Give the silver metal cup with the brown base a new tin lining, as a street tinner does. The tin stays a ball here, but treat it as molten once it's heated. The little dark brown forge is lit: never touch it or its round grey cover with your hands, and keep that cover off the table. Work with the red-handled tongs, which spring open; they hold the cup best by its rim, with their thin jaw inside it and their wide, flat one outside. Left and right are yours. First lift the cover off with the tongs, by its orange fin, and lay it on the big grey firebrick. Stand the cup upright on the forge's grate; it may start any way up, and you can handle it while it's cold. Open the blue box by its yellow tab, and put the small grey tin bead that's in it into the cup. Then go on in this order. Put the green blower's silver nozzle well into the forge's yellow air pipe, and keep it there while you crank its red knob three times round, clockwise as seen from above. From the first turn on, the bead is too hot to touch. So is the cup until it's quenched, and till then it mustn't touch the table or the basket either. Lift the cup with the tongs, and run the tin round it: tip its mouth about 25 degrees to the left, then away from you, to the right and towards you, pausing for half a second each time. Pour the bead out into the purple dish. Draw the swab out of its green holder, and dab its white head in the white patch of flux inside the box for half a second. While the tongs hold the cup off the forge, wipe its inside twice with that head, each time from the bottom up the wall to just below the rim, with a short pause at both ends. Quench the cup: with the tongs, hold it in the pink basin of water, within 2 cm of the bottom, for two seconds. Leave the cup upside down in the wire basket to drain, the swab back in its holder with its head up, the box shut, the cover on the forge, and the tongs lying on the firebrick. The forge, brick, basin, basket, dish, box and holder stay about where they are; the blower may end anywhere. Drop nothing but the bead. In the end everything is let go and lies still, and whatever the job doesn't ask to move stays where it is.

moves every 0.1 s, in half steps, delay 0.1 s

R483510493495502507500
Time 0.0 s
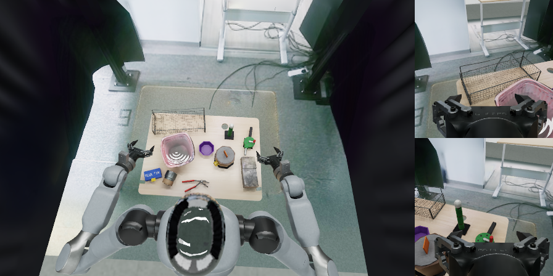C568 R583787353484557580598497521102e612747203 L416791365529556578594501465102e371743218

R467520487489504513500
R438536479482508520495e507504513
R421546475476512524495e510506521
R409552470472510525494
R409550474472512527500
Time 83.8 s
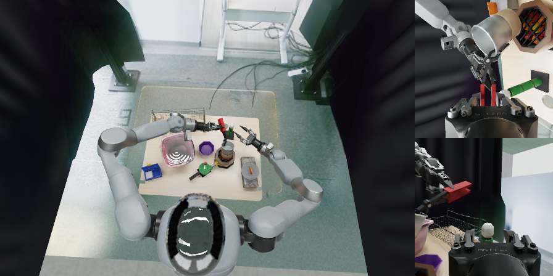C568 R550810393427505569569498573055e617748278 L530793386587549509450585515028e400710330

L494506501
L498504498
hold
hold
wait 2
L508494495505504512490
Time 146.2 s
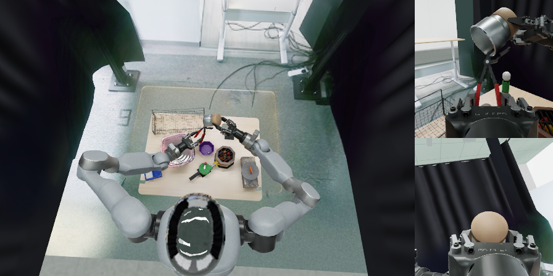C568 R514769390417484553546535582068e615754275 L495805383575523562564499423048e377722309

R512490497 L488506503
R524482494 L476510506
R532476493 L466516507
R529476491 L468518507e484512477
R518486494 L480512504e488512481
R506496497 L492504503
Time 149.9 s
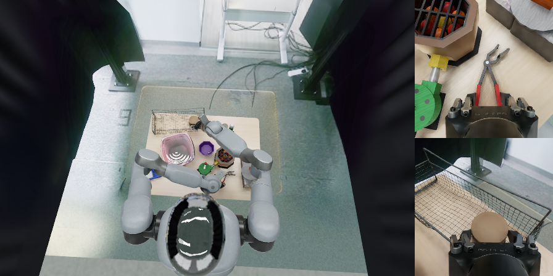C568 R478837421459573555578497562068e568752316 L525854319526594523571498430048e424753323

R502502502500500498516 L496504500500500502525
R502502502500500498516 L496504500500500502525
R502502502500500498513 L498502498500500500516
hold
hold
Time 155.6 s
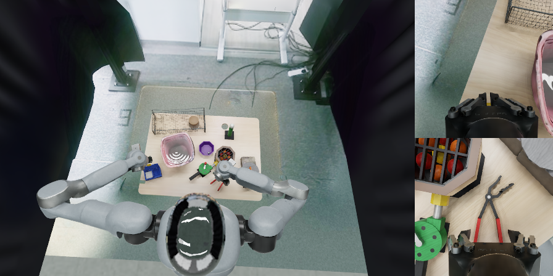C568 R525848320501600497574497433073e607759281 L409832344495596527597498526008e356711273

L515500444
L521504438
L520510436
L517522438
L517528442
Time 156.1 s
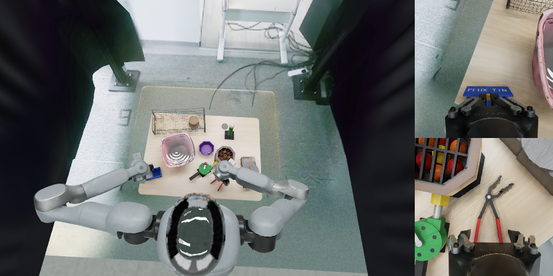C568 R525848320501600497574497433073e607759281 L412834330495596527597498526008e355710270

L516532450
L514534459
L508522475
L503508488
hold
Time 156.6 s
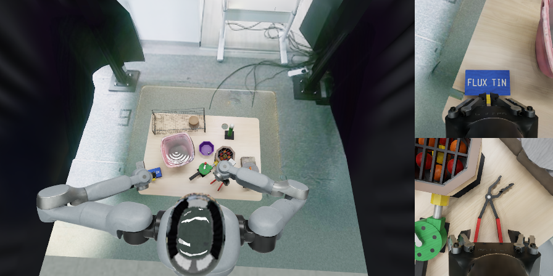C568 R525848320501600497574497433073e607759281 L414839324495596527597498526008e355711270

hold
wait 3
R500512502
R498526502
R500530498
R502530496e500490518
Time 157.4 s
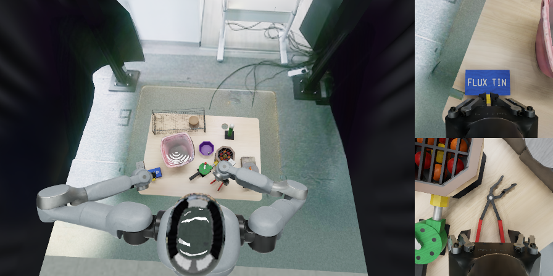C568 R525852320501600497574498433073e606760281 L414839324495596527597498526008e355711270

R502518498e502486520
R506504503
R502498502500502500472
R502500500500502500472
R502500500500500500481
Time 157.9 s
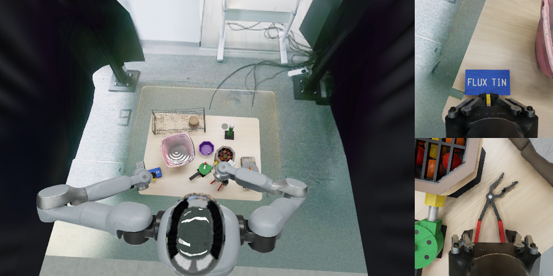C568 R525854320501600497574497432050e606759283 L414839324495596527597498526008e355711270

R502500500500500500495
hold
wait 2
R502486500
R502472500
R500454502
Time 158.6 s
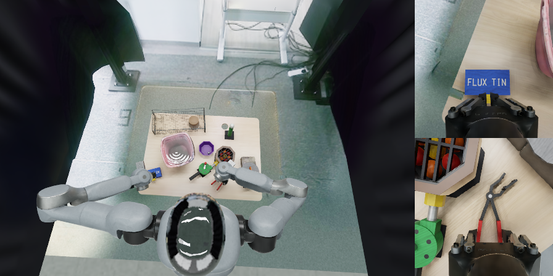C568 R525852320501600496574497432047e607757284 L414839324495596527597498526008e355711270

R500444504e515464529
R498450504e513460535
R501460508
R500480500
R500494500
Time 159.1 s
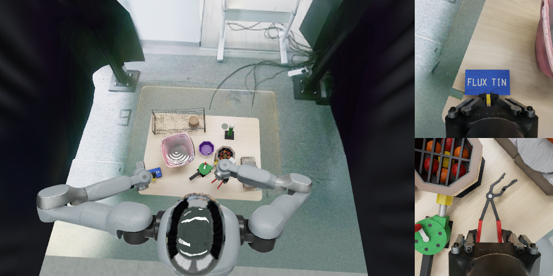C568 R525842320500600497574498432047e610751287 L414839324495596527597498526008e355710270

hold
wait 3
R503478506507512505500 L500482500
R505458514511526511500 L500464500
R504432522514536521500 L500438504
R500414528515542529500e553472435 L500422504
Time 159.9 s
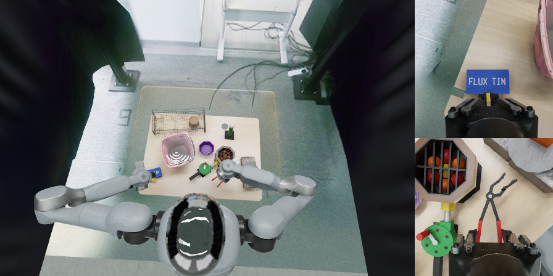C568 R526834323492600504561508421047e615749281 L414833323495596526597498526008e354708267

R510406545517544531500 L503430506
R517408557521544530500 L505446506
R530416570525542528500e534494403 L502472502
R541424575525540528500e523504400 L500490504
R549440572524538526500
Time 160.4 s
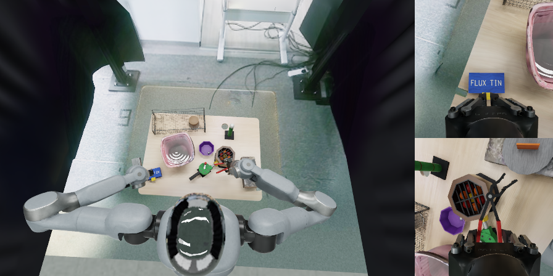C568 R532811338471591530519536409047e625744261 L415822323495596527597498525008e353703262

R558452569526536520500
R557470549522534518500e503506417
R555482537518534517500e490522413
R552498516516536519500
R553502505516538519500
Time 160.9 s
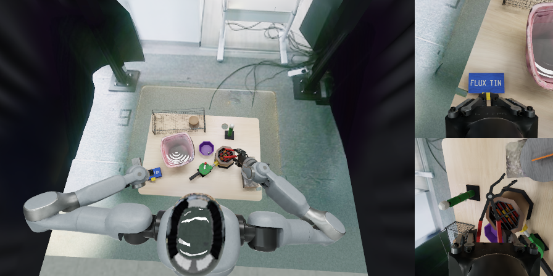C568 R547802352471576558482556419047e624746237 L415822323495596527597498525008e353702262

R552518477510542521500e444546368
R553522463510546525500e423548352
R545520460508540525500
R537512467506534524500
R521504482503518512500e440522435
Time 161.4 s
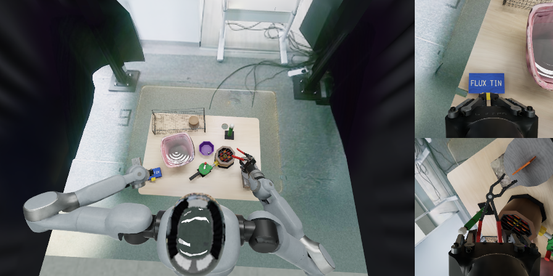C568 R559806345481564574445555438047e612753211 L414822324495596527597498525008e353702262

R505504492500506504500e472514474
hold
hold
hold
hold
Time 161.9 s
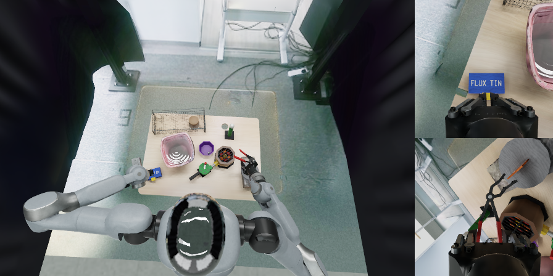C568 R560806344482564575442554439047e605757204 L414822324495596527597498525008e353702262

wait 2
R500514500
R502530500
R504540498e452530480
R502538498e440538475
R502524500
R504520500
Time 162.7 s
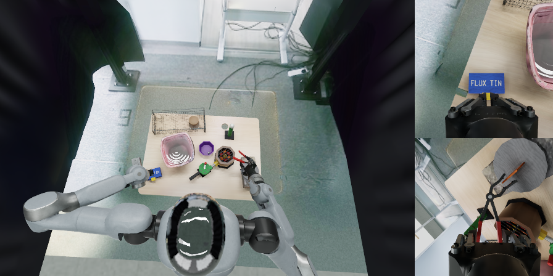C568 R559813344481564575442554439047e597761201 L414822324495596527597498525008e353702262

R504520500e455522486
R502522500e442530481
R502514500
R504512500
R502514500e463516491
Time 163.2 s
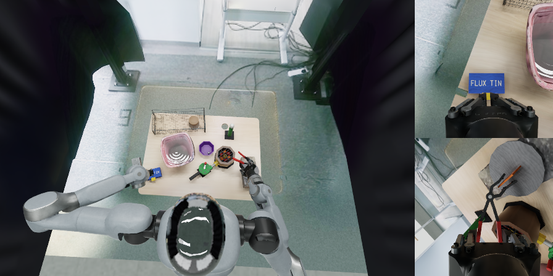C568 R559817344481564575442554439047e589765199 L414822324495596527597498525008e353702262

R502518500e457518490
R502516500
R504510500500502498460
R504504500500502498460
R500502500500500500465
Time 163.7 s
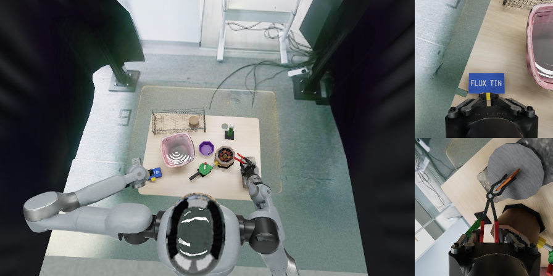C568 R560819344482564575442555440028e585767198 L414822324495596527597498525008e353702262

R500502500500500500472
R502502500500500500472
R502502500500500500472
hold
hold
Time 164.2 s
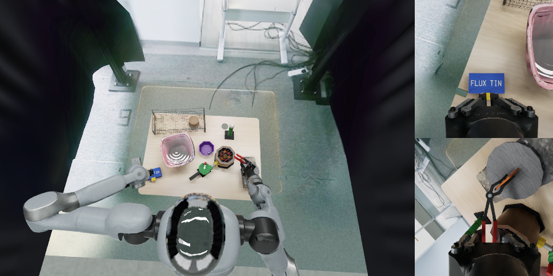C568 R560819344482563575442555440028e585767198 L414822324495596527597498525008e353702262

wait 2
R500480500
R500458500
R479440510500490498490
R459438516499478494490e517516535
R426442531501460494490e530526568
R405452538499450494490
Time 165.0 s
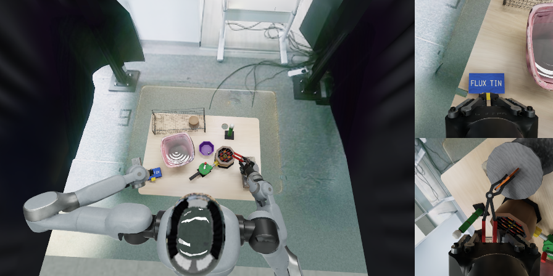C568 R551808346472566570454554430028e589769206 L414822324495596527597498525008e353702262

R397462537500446496490
R391468534500444502490
R394494529500446504490e495536607
R400514531502450504490e470542595
R422520523503462506490
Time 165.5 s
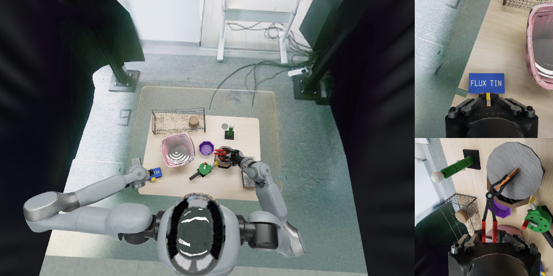C568 R521805355439565545495554416028e595776231 L414822324495596527597498525008e353702262

R443514517503472506490
R475510508500488502490e480514524
R492502505e482510506
hold
hold
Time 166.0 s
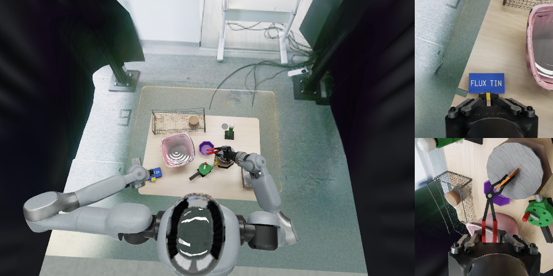C568 R515807356434564540501555416028e591780239 L414822324495596527597498525008e353702262

hold
R496506498500498498490
R494514497502496498490
R492516495
R493516495500498498490e475512494
R496516496e472514496
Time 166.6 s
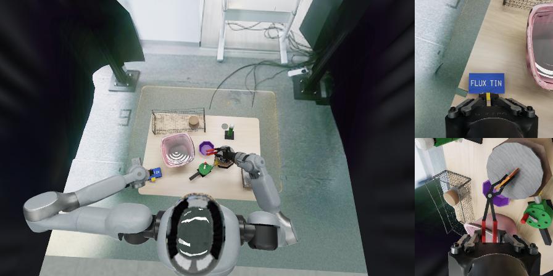C568 R514809356435565539505555417028e591780238 L414822324495596527597498525008e353702262

R496512500
R500516500
R500510500500498500519
R498504498500498498519
R498500500500500498516e492504501
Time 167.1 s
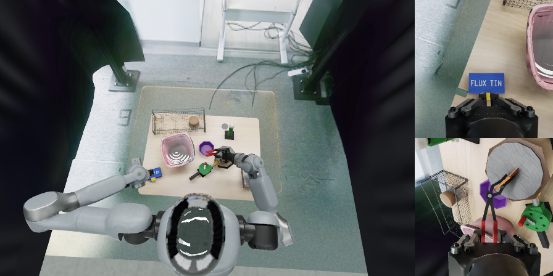C568 R514812356434565539505555417043e587782237 L414822324495596527597498525008e353702262

Re492504499
hold
hold
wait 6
R500480498
R500458498
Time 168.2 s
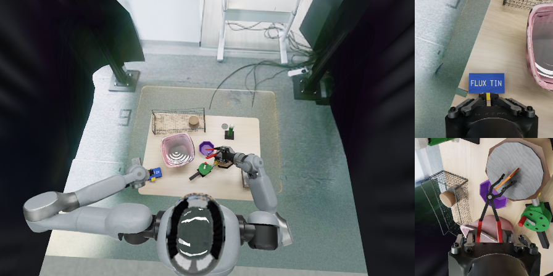C568 R514811355435565539505555416048e587782239 L414822324495596527597498525008e353702262

R502432504
R506420503502498498500
R526444498501490486500
R541474490502482474500
R561504483499474464500
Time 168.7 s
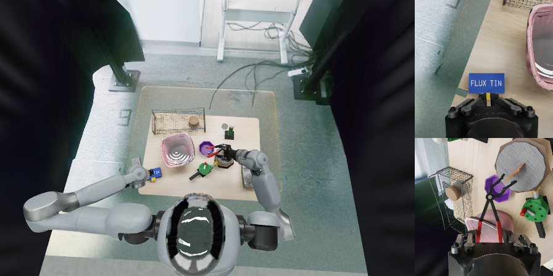C568 R518798354439572534516553417048e594778246 L414822324495596527597498525008e353702262

R568522474496466458500e591436558
R572536472494464456500e595424558
R575546465492464455500
R571554460492464457500
R571560458492462459500e561428535
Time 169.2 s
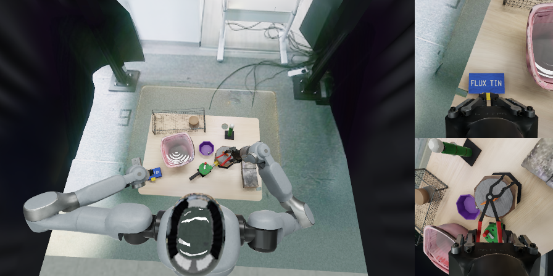C568 R535807345464592513560534428048e611764258 L414822324495596527597498525008e353702262

R574566451493458462500e562424525
R584570450493456464500
R586568450495456470500
R588564454498456474500e543442486
R594560456498454478500e547432484
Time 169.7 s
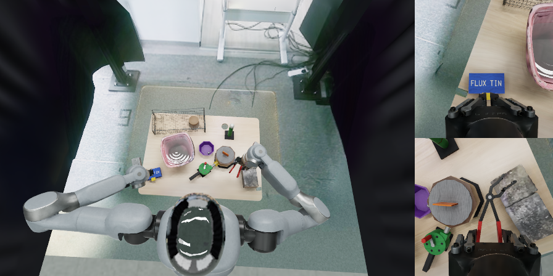C568 R554824333490599500591510459048e621751260 L414822324495596527597498525008e353702262

R601554459498450480500
R580554471497464486500
R552556477495478492500
R527550488498490496500e511472511
R520540496
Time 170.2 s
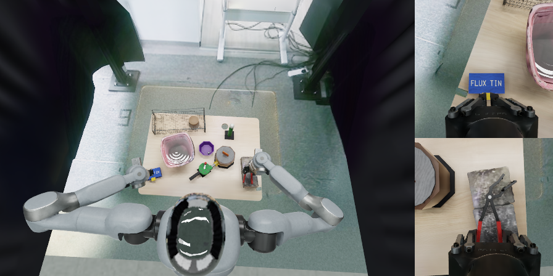C568 R569838326500600498599499488048e628741257 L414822324495596527597498525008e353702262

R508522499
R502508498
R500502500500500500524
R500502500500500500524
R500502498500500500515
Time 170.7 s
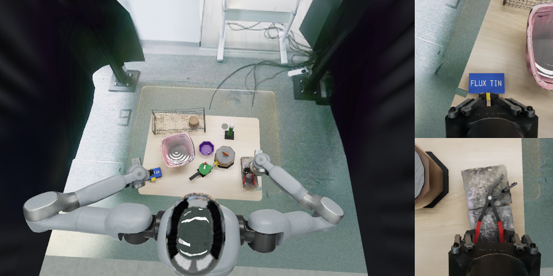C568 R570840326501600498599499488068e628740258 L414822324495596527597498525008e353702262

R502502498
hold
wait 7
R500482500
R500464500
R499436506
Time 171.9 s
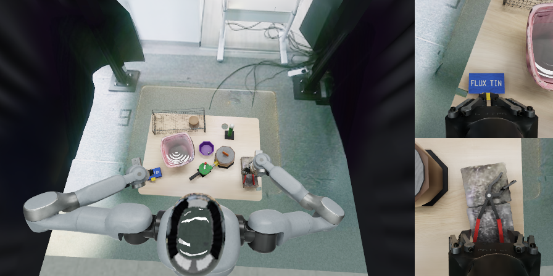C568 R570837325501600497599499488071e629738258 L414822324495596527597498525008e353702262

R499420508e519446512
R499428510e520444516
R505446508
R500472502
R498490504
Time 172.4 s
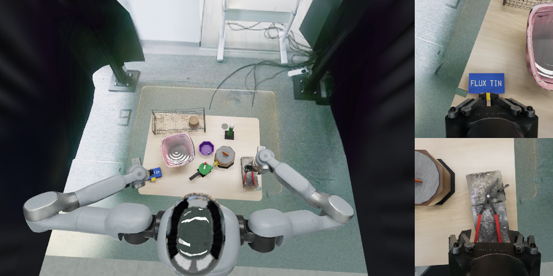C568 R570823326501600498599499487071e632730259 L414822324495596527597498525008e353702262

hold
hold
L500500500500502500540
L500500500500502500540
L500500500500500500540
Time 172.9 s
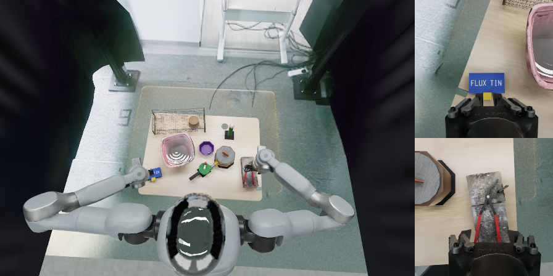C568 R570823326501600498599499487071e632730259 L414822323495596526597498525038e353702262

L500500500500500500534
L500500500500500500522
L500500500500500500511
hold
hold
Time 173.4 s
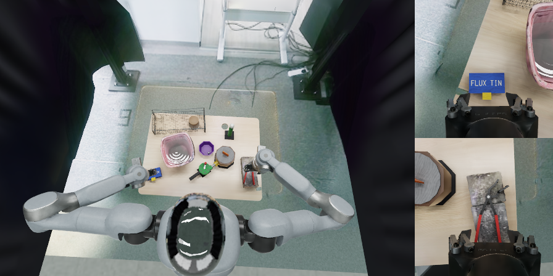C568 R570823326501600498599499488071e632730259 L414822323495596526597498525071e353702262

hold
hold
hold
hold
hold
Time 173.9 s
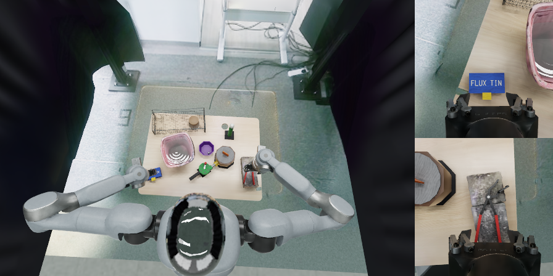C568 R570823326501600498599499488071e632730259 L414822323495596526597498525071e353702262

hold
hold
hold
hold
hold
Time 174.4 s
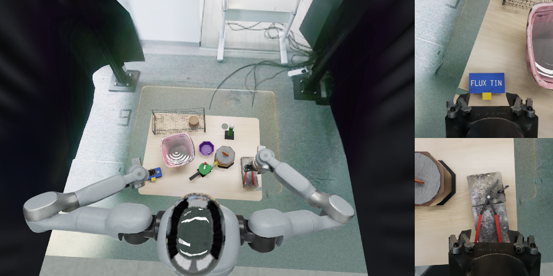C568 R570823326501600498599499488071e632730259 L414822323495596526597498525071e353702262

hold
hold
hold
hold
hold
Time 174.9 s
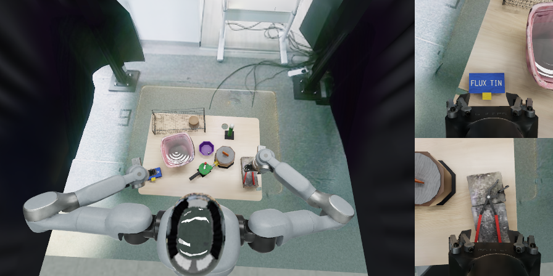C568 R570823326501600498599499488071e632730259 L414822323495596526597498525071e353702262

done
